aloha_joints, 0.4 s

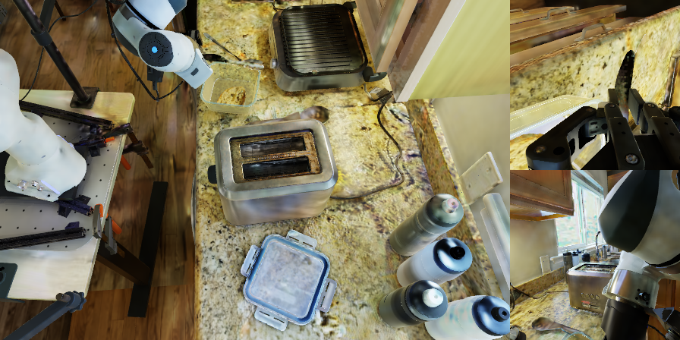R joints 16 -3 15 -149 86 148 -40, 390 315 101, 10 68 -73, 5 73 69, 19. Camera 578 -461 883, -2 46 -89, 100 3 -1
[0.280, -0.053, 0.267, -2.599, 1.508, 2.580, -0.702, 0.21]

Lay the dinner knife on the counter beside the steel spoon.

[0.341, -0.004, 0.324, -2.548, 1.642, 2.663, -0.760, 0.00]
